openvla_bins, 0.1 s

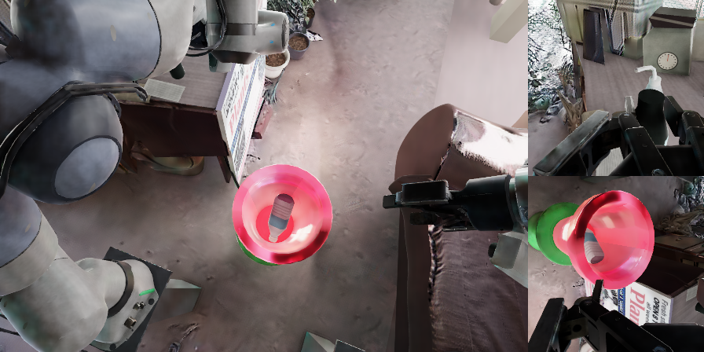R 233 62 512, -62 17 77, -76 -38 -53, 88. L -263 -367 737, -90 -21 38, 35 -88 33, 34. Camera 1041, 0 -36 -93

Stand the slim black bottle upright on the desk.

128 128 128 128 128 128 254 127 130 137 128 128 128 0
